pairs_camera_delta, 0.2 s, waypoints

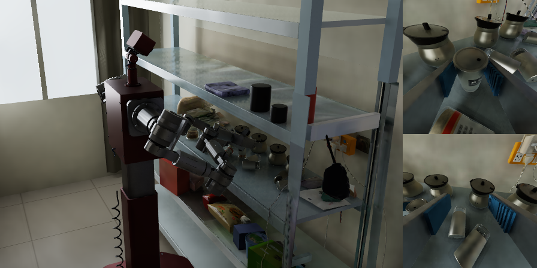R 249 44 2048, 71 18 68, 63 27 -73, 56. L 199 58 2175, 89 45 7, -10 34 -93, 39. Base. Camera 863, 0 -94 -34

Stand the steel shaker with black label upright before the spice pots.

R: position x=+0 y=+0 z=+0 rotation rx=+0.1 ry=-0.1 rz=+0.0 grip=+1 | L: position x=-2 y=+5 z=+3 rotation rx=+0.0 ry=-0.6 rz=+1.0 grip=+18 | base forward=+0 left=+0 turn_left=+0.0
